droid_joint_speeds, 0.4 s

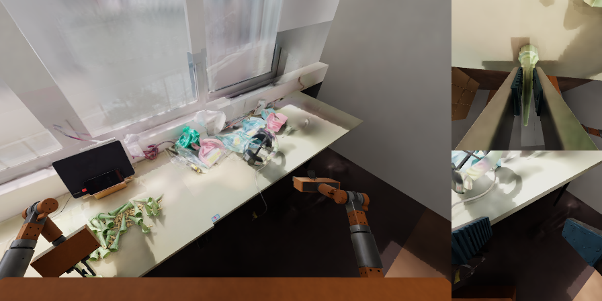R joints 111 -79 -85 -78 15 52 -8, 605 -389 99, 75 0 -67, -1 -100 -1, 88. L joints -87 -70 79 -97 -47 125 -48, 213 487 60, -42 -43 -80, 71 -70 0, 11. Torso joints 267. Base. Camera 59 -1 841, 71 0 -71, 0 -100 0

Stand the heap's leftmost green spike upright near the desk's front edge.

[0.00, 0.00, 0.00, 0.00, 0.00, 0.00, 0.00, 0.00, 0.00, 0.00, 0.00, 0.00, 0.00, -0.01, 0.00, 0.52, 0.000, 0.000, 0.000, 0.000]
